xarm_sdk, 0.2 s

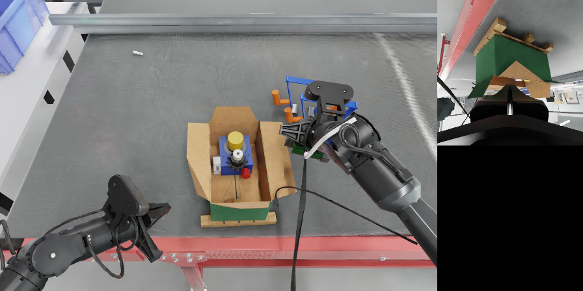R 348 -252 252, 62 -17 -77, 29 96 2, 22. L 233 84 196, 48 -68 -55, 84 54 7, 0. Camera 0 -9 746, 57 -5 -82, -10 -99 -1
right.set_servo_cartesian([348.1, -251.6, 252.0, 178.3, 39.8, 161.9])
right.set_gripper_position(232)
left.set_servo_cartesian([233.0, 84.4, 196.0, 173.1, 56.1, 117.0])
left.set_gripper_position(0)

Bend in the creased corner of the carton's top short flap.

right.set_servo_cartesian([344.6, -203.1, 259.2, 180.6, 44.2, 169.4])
right.set_gripper_position(0)
left.set_servo_cartesian([224.4, 77.2, 191.1, 179.0, 54.7, 119.7])
